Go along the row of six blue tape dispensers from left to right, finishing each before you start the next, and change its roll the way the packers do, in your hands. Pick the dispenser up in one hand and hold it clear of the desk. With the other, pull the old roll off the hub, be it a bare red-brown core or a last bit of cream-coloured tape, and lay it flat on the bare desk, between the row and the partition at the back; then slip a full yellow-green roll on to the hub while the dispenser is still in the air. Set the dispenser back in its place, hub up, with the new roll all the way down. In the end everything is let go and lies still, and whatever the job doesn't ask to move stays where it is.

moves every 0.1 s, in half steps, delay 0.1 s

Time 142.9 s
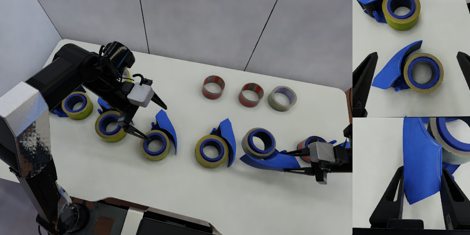C565 R573648283425566511512497599038 L486633304571564470461501408097

R424472508506484499490
R418480509504482497490
R414486510503482495490
R412492510503482495490
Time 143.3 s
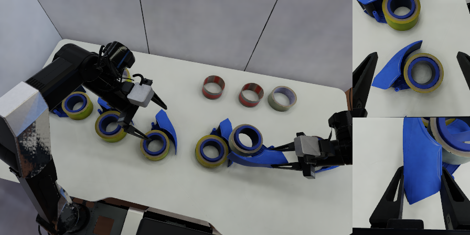C565 R560645285426568505505498600038 L486633304571564470461501408097

R412494508502482498490
R412494508502482498490
R412494510502482498490
R412494508502480500490
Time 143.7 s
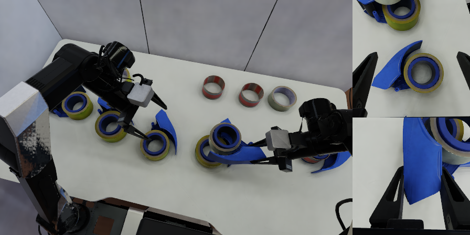C565 R546645288428570499497499600038 L486633304571564470461501408097

R412494508500480500490
R411496506500482500490
R411500506500484500490 L500502500
R417500505502484500490 L500504500
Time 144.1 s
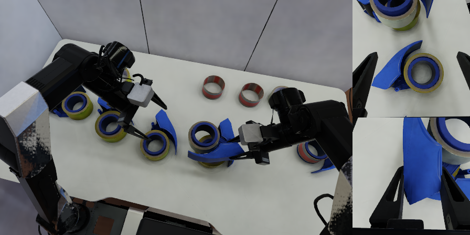C565 R531644290430571492489500599038 L486633304571564470461501408097

R441500502502488502490
R451500502500490502490 L510512498
R453500502500492502490 L520516496
R453498502502492502490 L521518494498502502500
